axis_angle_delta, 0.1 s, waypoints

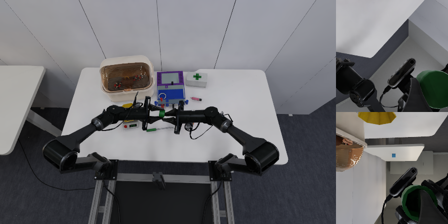R 198 -14 291, 16 91 -38, -99 16 -2, 22. L 217 11 296, 21 -90 -39, 69 -15 71, 38. Camera -175 -42 1079, 45 2 -89, 1 -100 -2

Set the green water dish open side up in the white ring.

right position: 0.1 0.2 0.2; rotation: 0.44 -0.59 0.68 0.7; gripper: 1.8
left position: -0.1 0.0 0.1; rotation: -0.66 -0.06 -0.75 0.6; gripper: 0.0
